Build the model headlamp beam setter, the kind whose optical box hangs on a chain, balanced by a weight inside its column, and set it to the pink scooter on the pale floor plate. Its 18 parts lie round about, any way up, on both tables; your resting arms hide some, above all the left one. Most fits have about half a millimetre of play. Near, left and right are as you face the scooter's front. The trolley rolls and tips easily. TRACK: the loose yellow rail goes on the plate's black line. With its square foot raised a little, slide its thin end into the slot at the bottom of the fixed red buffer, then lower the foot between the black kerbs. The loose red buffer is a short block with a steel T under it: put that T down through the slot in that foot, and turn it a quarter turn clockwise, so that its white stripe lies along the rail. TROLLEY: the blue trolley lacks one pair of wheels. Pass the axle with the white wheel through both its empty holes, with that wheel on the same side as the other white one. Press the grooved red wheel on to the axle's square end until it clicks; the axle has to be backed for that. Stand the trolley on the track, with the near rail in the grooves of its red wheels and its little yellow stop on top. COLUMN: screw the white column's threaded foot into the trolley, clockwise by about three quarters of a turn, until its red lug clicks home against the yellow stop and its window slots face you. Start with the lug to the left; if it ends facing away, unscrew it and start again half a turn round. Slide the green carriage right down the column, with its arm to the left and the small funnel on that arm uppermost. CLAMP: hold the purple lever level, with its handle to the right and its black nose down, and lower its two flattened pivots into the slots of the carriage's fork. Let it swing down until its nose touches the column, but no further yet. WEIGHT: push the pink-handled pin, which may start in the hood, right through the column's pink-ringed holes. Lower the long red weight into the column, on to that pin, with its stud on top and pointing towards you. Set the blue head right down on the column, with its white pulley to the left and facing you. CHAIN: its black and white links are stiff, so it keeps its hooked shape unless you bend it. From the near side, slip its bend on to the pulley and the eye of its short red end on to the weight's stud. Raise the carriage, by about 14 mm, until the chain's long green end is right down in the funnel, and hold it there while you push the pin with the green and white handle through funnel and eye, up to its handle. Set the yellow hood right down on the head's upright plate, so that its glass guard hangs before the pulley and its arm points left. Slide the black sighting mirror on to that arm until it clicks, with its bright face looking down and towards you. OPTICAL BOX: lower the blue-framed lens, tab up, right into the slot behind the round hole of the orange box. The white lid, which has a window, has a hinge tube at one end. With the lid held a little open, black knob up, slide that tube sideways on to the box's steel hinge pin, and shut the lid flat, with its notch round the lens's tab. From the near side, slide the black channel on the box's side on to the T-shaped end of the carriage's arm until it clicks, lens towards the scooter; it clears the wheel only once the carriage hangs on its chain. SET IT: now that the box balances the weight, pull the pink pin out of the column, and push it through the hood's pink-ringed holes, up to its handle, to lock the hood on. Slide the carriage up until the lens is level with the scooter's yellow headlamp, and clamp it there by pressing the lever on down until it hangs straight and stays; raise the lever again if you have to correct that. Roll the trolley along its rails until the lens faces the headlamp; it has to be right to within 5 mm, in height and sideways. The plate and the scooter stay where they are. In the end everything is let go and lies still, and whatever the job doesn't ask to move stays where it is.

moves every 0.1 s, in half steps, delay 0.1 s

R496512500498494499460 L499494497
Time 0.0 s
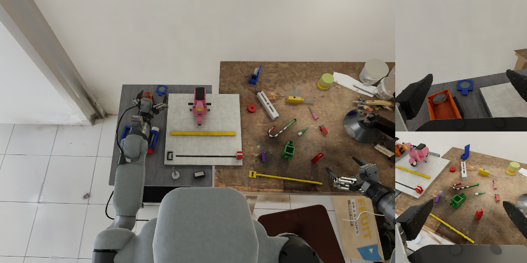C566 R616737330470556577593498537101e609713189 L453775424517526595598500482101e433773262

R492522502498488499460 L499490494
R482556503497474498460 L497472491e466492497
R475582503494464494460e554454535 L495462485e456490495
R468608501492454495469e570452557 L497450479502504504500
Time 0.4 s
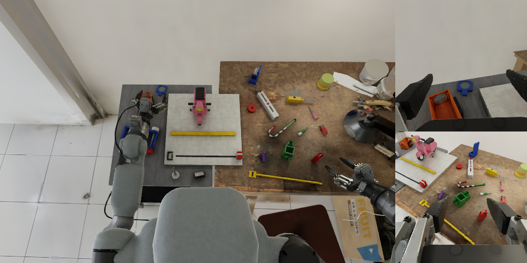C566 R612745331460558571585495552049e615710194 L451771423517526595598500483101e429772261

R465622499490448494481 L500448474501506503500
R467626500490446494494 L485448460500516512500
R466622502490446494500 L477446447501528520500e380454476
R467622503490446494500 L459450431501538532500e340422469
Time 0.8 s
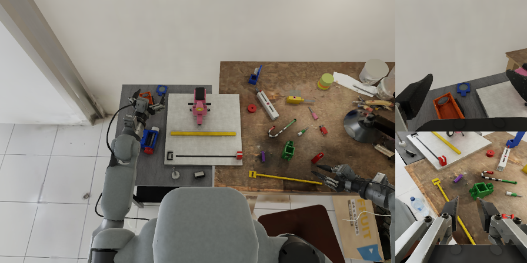C566 R605766331441563551562494578030e628703209 L451762416525528593596504473101e419768259

R468624501491448492500 L458454421498546539500
R472616499491452492500 L452454415496546543500
R475608498491454492500 L450452415495546544500
R485580497493466493500 L448452414490544546500e374344486
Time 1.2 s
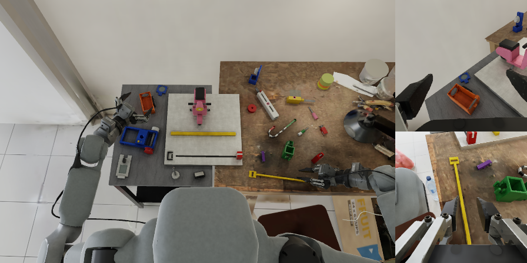C566 R597788333430568524528495596030e640695237 L444754400545539581578526444101e389748253

R495558492493478493500 L444452417484542547500e391332492
R501534491495490497500 L442452416478540545500
R502514494 L439452418472536544500
R502506497 L441458436471528534500
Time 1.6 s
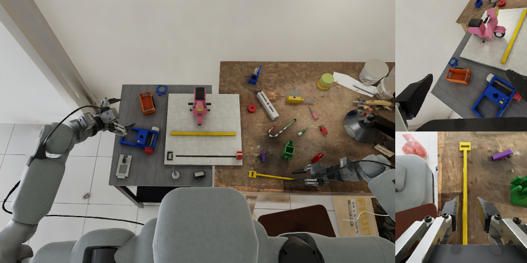C566 R595797333430571512514498599030e642687257 L434745381551564558546536419101e369717253

L449462450473522528500
L453474458473516520500e495462542
L459470467473512516500e505512555
L476474482480508509500
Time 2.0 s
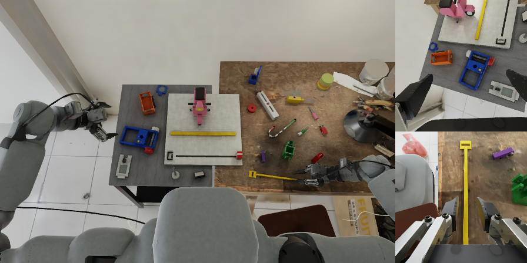C566 R596798332430571512515498599030e642687258 L424739368544585531525521405101e364699260

L485476493488504504500
L487486491489504502500
L488488490488504504500e495444511
L483490489487502506500
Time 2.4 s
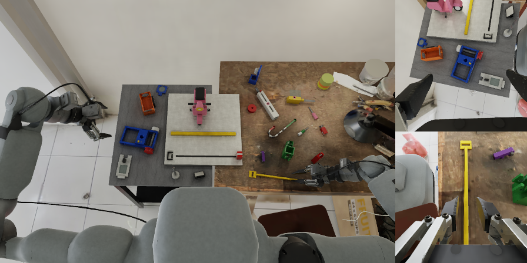C566 R596798332430571512515498599030e642687258 L422736365543588521520513403101e365697266

L482490491490502505500
L482492491490502505500
L482492491488502504500
L481490488486502503500
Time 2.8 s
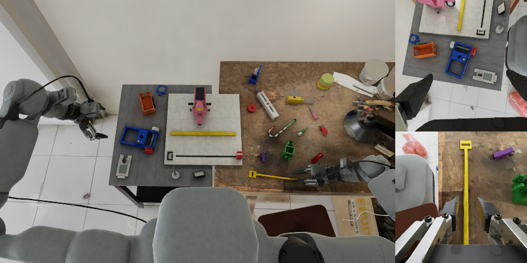C566 R596798332430571512515498599030e642687258 L420735364541590514518507402101e364687267

L478488486485502505500
L478490490490500505500e507430504
L482494495495500504500e504456500
L487498501
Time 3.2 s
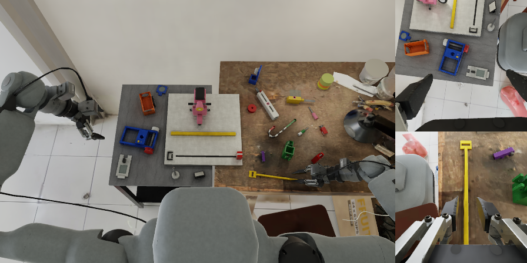C566 R596798332430571512515498599030e642687258 L418734361539592507516500401101e365676269

hold
hold
hold
R490504501
R478508500
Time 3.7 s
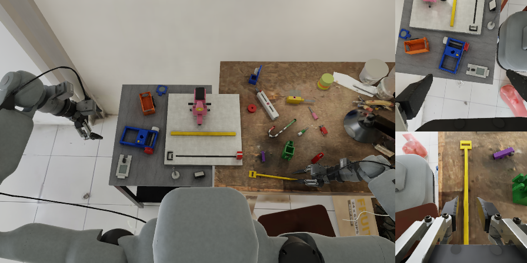C566 R595798333430571512515498599030e642687258 L417734362539592507516500401101e365675269

R468512498
R468514498
R471512498499500502500
R482508498
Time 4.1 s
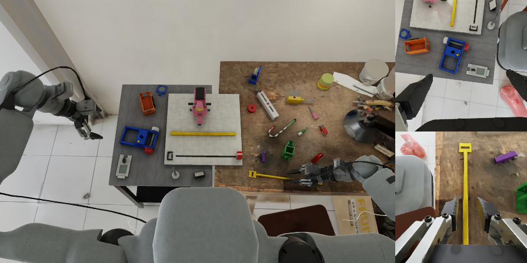C566 R590800333430570512515497599030e642686261 L417734362539592507516500401101e365675269

R488510497
R488510500
R487510499
R488508500
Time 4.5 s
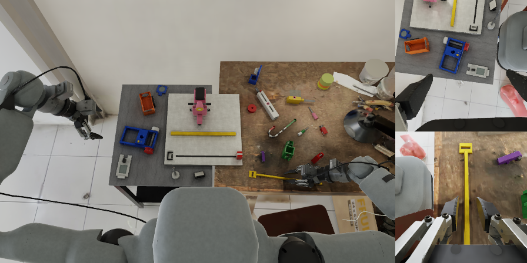C566 R588802333430570512515498599030e642686263 L417734362539592507516500401101e365675269

R491506499
R492506497
R492506497
R491506499
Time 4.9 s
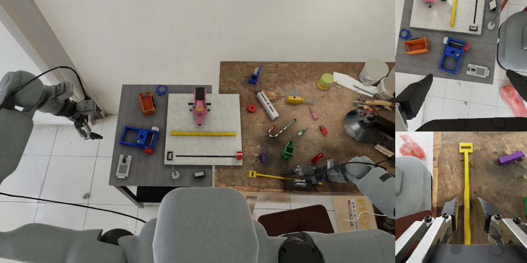C566 R586804334430570512515498599030e642685265 L417734362539592507516500401101e365675269

R494504498
hold
hold
hold
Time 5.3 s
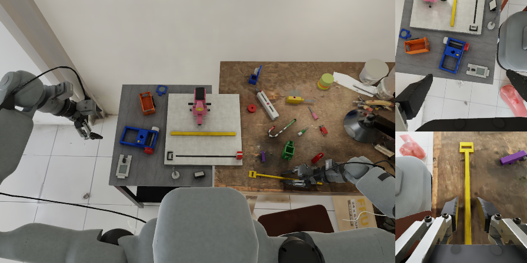C566 R585804334430570512515498599030e641685266 L417734362539592507516500401101e365675269

hold
R497500501500500500470
R494502501499500502470
R496504500499500502480
R500502500498500499493
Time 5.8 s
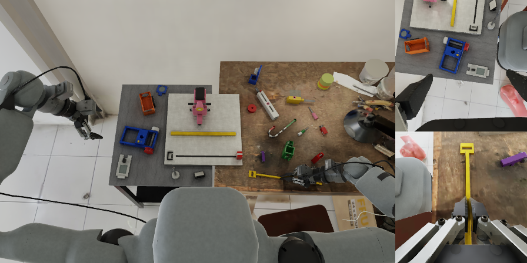C566 R585804334429569512515498599008e641685266 L417734362539592507516500401101e365675269

R503502499499500497493
R503502499499500497493
hold
hold
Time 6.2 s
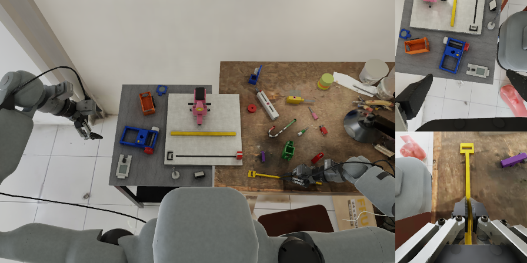C566 R584804334429570512515498599008e641685267 L417734362539592507516500401101e365675269

hold
hold
hold
R501496498
R501490498
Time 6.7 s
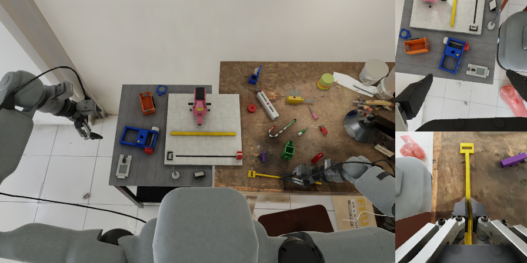C566 R584804334430570512515498599008e641685266 L417734362539592507516500401101e365675269

R491476499499504502493
R480462501500508504493
R446454499496522509493
R419456493495532511493
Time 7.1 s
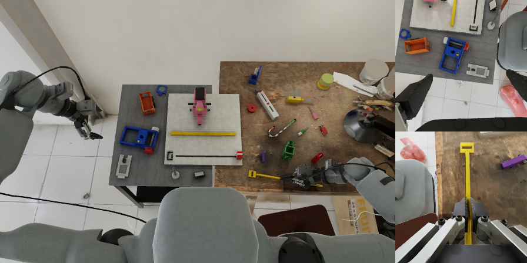C566 R582800332431570515524502597008e642688256 L417734362539592507516500401101e365675269

R385460490495534516493
R370462495495532516493
R362468500494522513493
R361474499494514513493
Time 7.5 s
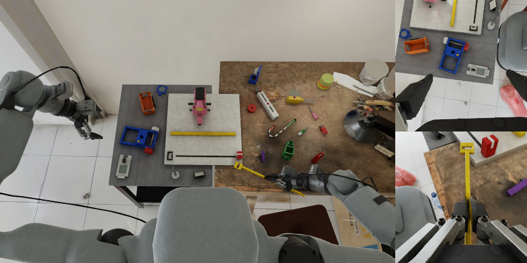C566 R564795332431567528544508589008e642691246 L417734362539592507516500401101e365675269

R361480509498504511493
R367488512498496506493
R370494521501488503493
R373496528503482502493
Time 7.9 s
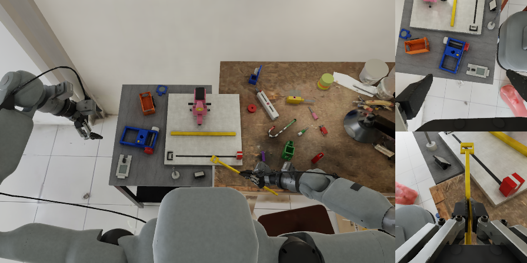C566 R535793336429564529546512588008e639685271 L417734362539592507516500401101e365675269

R375498539506476499493
R380500547507474497493
R383502556509468497493
R387504561510464492493
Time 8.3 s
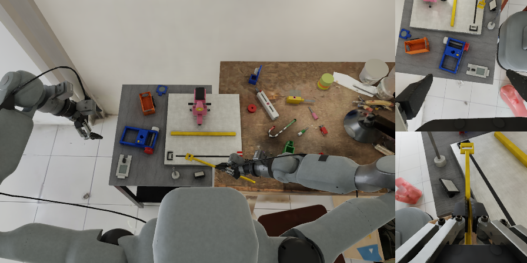C566 R514793343426564520532508595008e628682299 L417734362539592507516500401101e365675269

R400506567511464490493
R409506565512464493493
R444514550509474494493
R467514536505484496493
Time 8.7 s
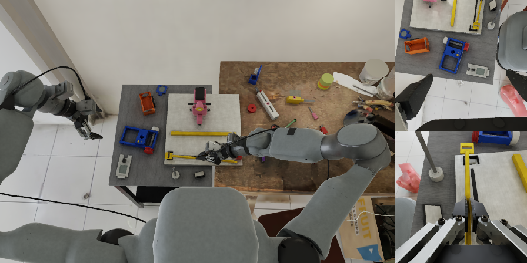C566 R495795354427568505507500600008e611683320 L417734362539592507516500401101e365675269

R489510517501494498493
R495504508
R496500502
R494498501
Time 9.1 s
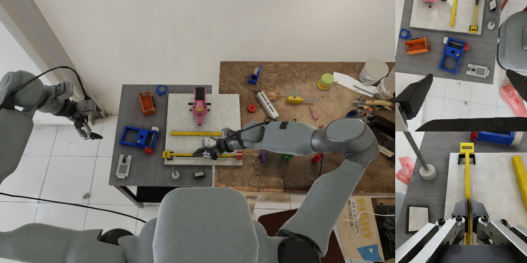C566 R494797357428570502502499600008e606684324 L417734362539592507516500401101e365675269

R494496501
R494496498
R494496498
R494496498
R494494498
R493494500
R493494500
R493494500
R493494500
R493494500
R494496498
R496498500
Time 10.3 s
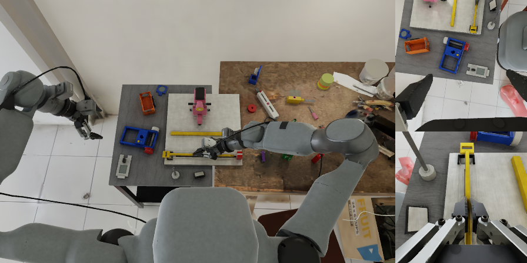C566 R493797357428569502502499600008e606684324 L417734362539592507516500401101e365675269

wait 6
R503502499
R507502500
R510504499499500502493
R514506500
R516508501
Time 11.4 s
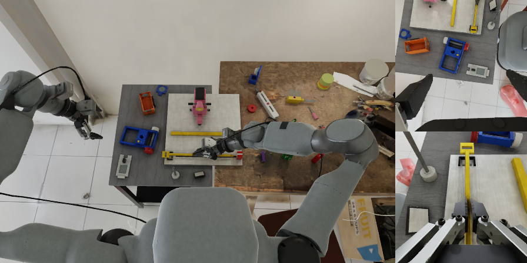C566 R493797357427568502502499600008e606684324 L417734362539592507516500401101e365675269

R512506500
R512506500499500502493
R513506499
R516508501
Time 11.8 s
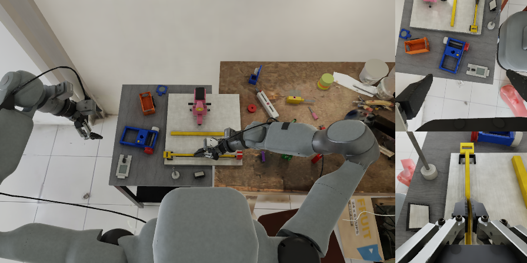C566 R495798357426567501501500600008e607685323 L417734362539592507516500401101e365675269

R512506500
R513504499
R514504500
R515504498
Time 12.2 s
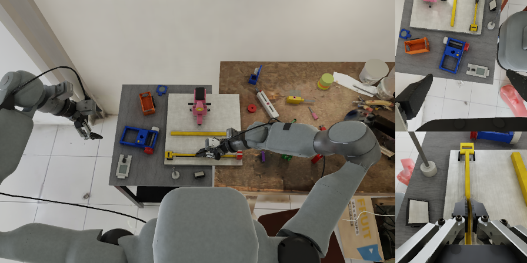C566 R496798357426567501502500600008e608685323 L417734362539592507516500401101e365675269

R512502500
R512502500
R513502499
R516502501
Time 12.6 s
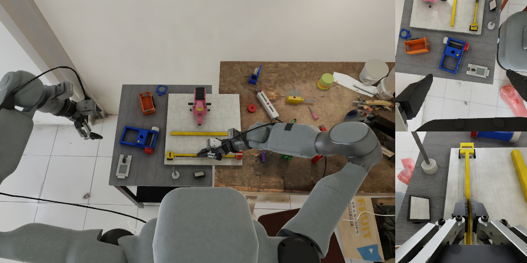C566 R498798357426567501502500600008e609685322 L417734362539592507516500401101e365675269

R512502500
R512502500
R514502500
R512502500
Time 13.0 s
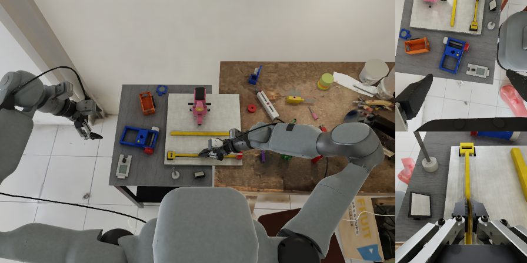C566 R499799357426567501502500600008e609685321 L417734362539592507516500401101e365675269

R507500500
R504500500
R504500500
R504502500
R504502500
R504502500
R504502500
R504502500
R504500500
R504500500
R504502500
R504502500
R504502500
R504502500
R504502500
R500500500
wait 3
R502504501
R503506502500500496493
R503508502500500493493
R503510502498500492493
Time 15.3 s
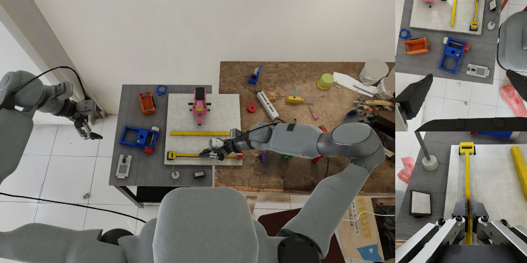C566 R500799357427568501501500600008e610685321 L417734362539592507516500401101e365675269

R501506503
R499504502
R497504501
R496504502
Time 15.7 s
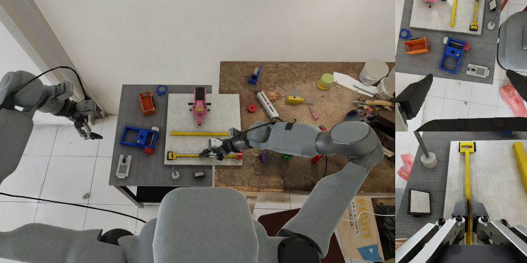C566 R500800357429570501502501600008e609684322 L417734362539592507516500401101e365675269

R496504502
hold
hold
hold
hold
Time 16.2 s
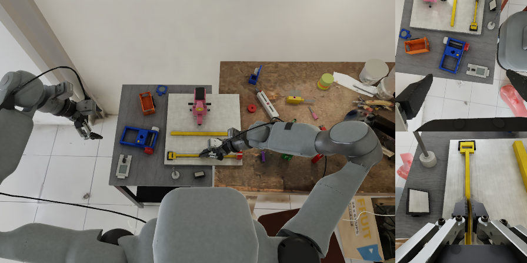C566 R500800357429571501502501600008e608684322 L417734362539592507516500401101e365675269

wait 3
R500496500502500501533
R503496499502500501533
R501496498500500500527
R501498498500500500510
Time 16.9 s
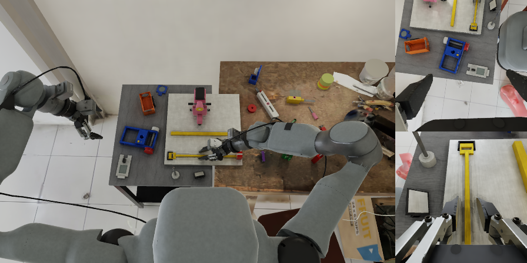C566 R500800357429570501502500600034e608685322 L417734362539592507516500401101e365675269

R503494499
R507492500
R521482501
R532472502501500498500
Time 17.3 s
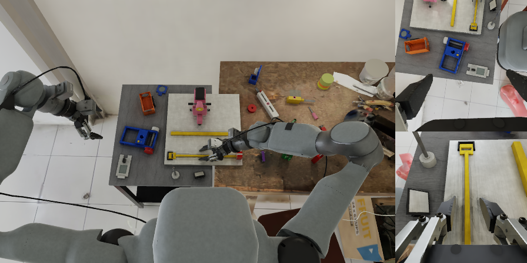C566 R501799357429570501502500600039e610683320 L417734362539592507516500401101e365675269

R554468508511498490500
R568470513522496484500
R586470525533496474500
R598474529542492468500
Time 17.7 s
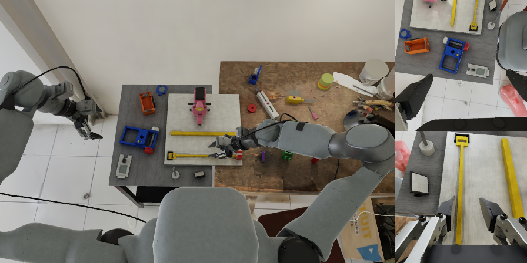C566 R515794361438578511499485599039e616676314 L417734362539592507516500401101e365675269

R603472533546486465500
R607476530544482464500
R612476533543478463500
R615476536540472464500
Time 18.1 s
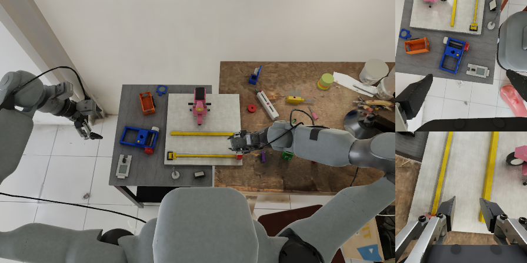C566 R536789369456584532478456587039e623666303 L417734362539592507516500401101e365675269

R617478537535466468500
R619480536530462467500
R627482539525460468500
R626482540519456470500
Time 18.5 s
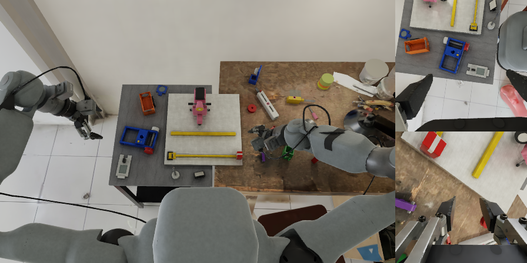C566 R559785376465585540444447564039e627661294 L417734362539592507516500401101e365675269

R631488541512454470500
R632490539508452472500
R635492541503452473500
R638494541498452473500
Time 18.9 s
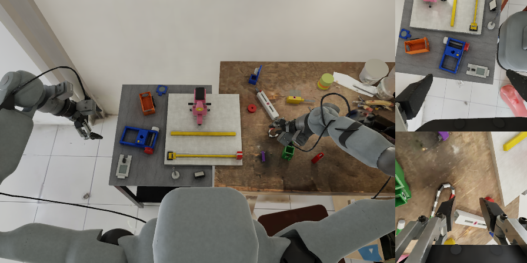C566 R583783382468589533416457534039e628660293 L417734362539592507516500401101e365675269

R620498534496460473500
R602502530492468479500
R579504522492472483500e461490553
R575504520494476484500e438470567
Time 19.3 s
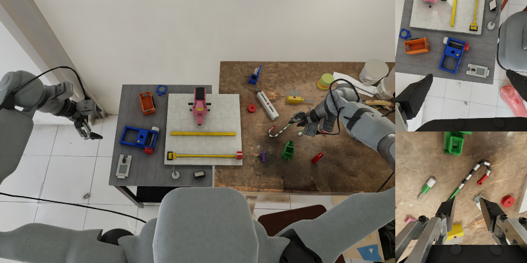C566 R600783387473594522405470513039e624660299 L417734362539592507516500401101e365675269

R576508511492476483500
R583512508491478480500
R579514506490480482500e447506556
R574514507490478482500e448514555
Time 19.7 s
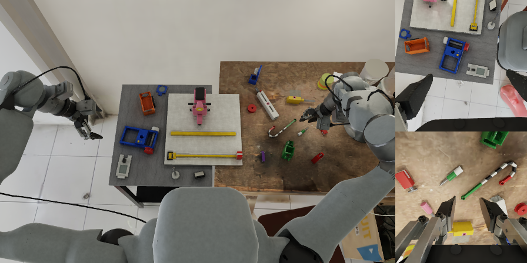C566 R613785390480597513402480497039e613657311 L417734362539592507516500401101e365675269

R583516508491478480500
R583518508491478480500
R578518507493478481500e456536546
R570518509493478481500e453536544
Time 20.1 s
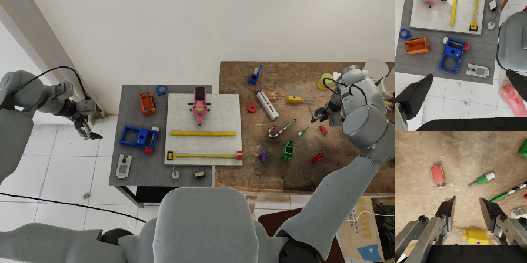C566 R626788391489599504402490481039e605662320 L417734362539592507516500401101e365675269

R565514502493484481500
R551512502496490488500
R528504501499494494500
R513500501e487504509
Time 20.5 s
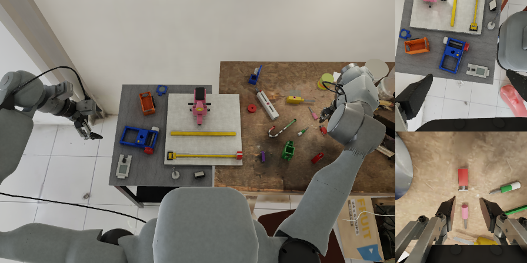C566 R637791392498600500404498471039e599668326 L417734362539592507516500401101e365675269

R506500499e488498507
R508500495
R508500495
R504500498
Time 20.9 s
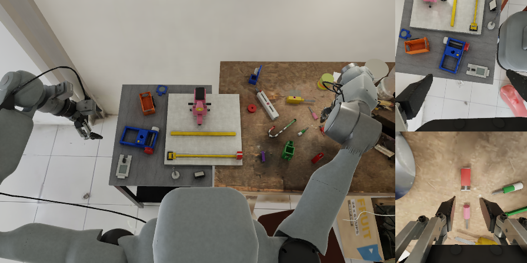C566 R637790393499600500405499470039e598668327 L417734362539592507516500401101e365675269

R506500499
R506500499
R504500498
R504500498
R504500498
R506500499
R506500499
R506500499
R504500498
R504500498
R504500498
R504500498
R504500498
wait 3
R503512495
R505526489498500499500
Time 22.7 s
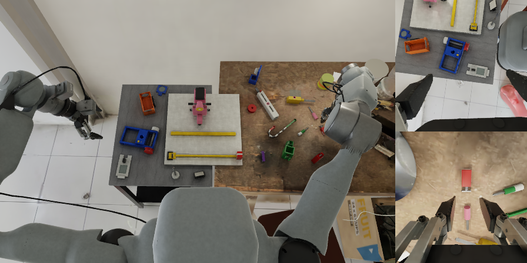C566 R637791392499600500405499470039e598668327 L417734362539592507516500401101e365675269

R505538482
R501540484497498501500
R501536487e485522512
R500524493e481516514
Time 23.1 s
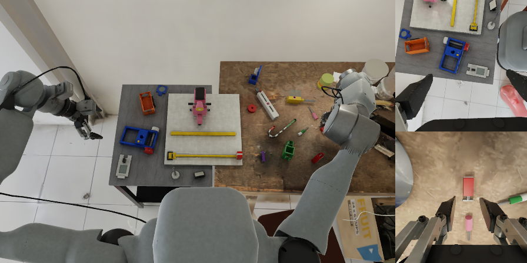C566 R638798390499600500405499470039e598671327 L417734362539592507516500401101e365675269

R505518492
R502518497
R498518499
R497516501
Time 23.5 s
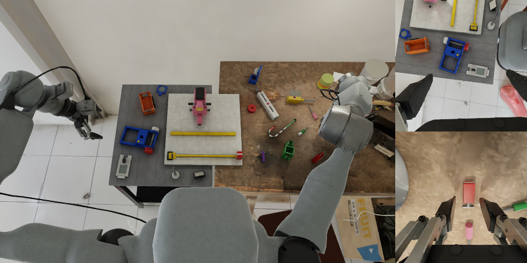C566 R639801388500600499405499470039e596674329 L417734362539592507516500401101e365675269

R496512502e486512510
R496512502e484512511
R501510498
R501512498
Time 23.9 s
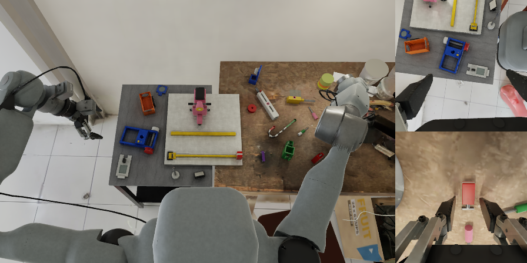C566 R639803389500600499405499470039e594676330 L417734362539592507516500401101e365675269

R498510499
R497506501
R497504501
R497502501
